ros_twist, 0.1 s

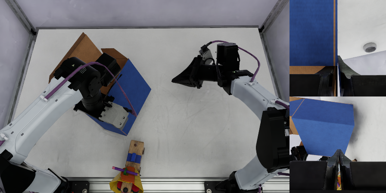R 378 -109 157, 35 83 -44, -10 -43 -90, 0. L 245 189 199, 1 6 -100, -90 43 1, 3. Camera -25 -3 869, 42 1 -91, 0 -100 -1

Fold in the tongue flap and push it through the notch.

right_twist: {linear: {x: -0.022, y: 0.065, z: 0.093}, angular: {x: -0.01, y: -0.12, z: 0.02}}
right_gripper: {position: 0.000}
left_twist: {linear: {x: -0.036, y: -0.015, z: -0.002}, angular: {x: 0.26, y: -0.10, z: -0.09}}
left_gripper: {position: 0.000}
